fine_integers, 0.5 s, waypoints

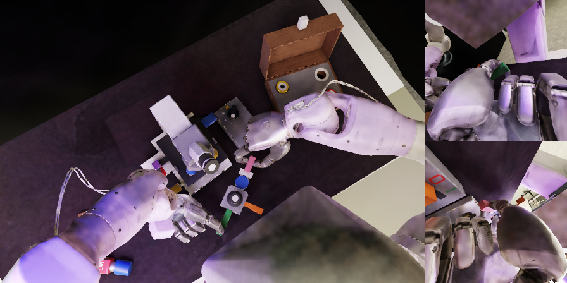R 297 -111 81, -27 38 -88, -84 -55 2, 13, tips -52 -84 193, -47 -102 193, -28 -76 100, -9 -79 93, 10 -87 83. L 195 49 85, -94 -33 -5, 1 15 -99, 20, tips -47 82 195, -47 111 195, -23 75 103, -3 77 97, 16 85 87. Camera 247 38 952, 17 -11 -98, -54 -84 0
29655,-11095,8098,-25090,13657,6372,1344,-5203,-8433,19295,-4699,-10162,19255,-2757,-7646,9966,-882,-7912,9318,950,-8685,8273,19500,4897,8484,-9421,-15421,13239,2017,-4684,8162,19478,-4695,11058,19529,-2262,7535,10282,-291,7722,9694,1567,8460,8715

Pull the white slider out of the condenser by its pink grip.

30130,-11801,8156,-25072,13618,6379,21,-5207,-8410,19305,-4697,-10156,19253,-2758,-7648,9963,-882,-7912,9318,949,-8687,8272,19510,4879,8485,-9420,-15435,13237,485,-4697,8130,19495,-4696,11065,19532,-2262,7535,10282,-290,7721,9695,1566,8460,8715
